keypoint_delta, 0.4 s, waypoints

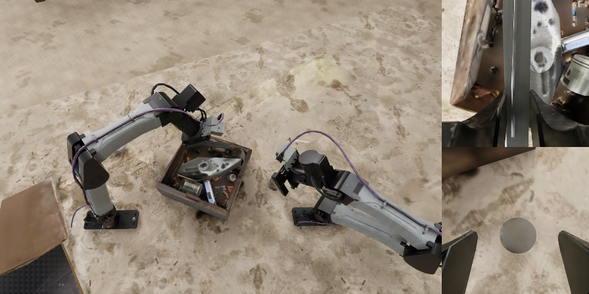R 208 800 295, -59 65 48, 63 -1 78, 86. L -87 739 395, 49 87 -5, -6 -2 -100, 22. Camera 919, -1 89 46, 100 1 0

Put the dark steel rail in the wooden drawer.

R500500500497499497503499504 L499485521518487509520485465
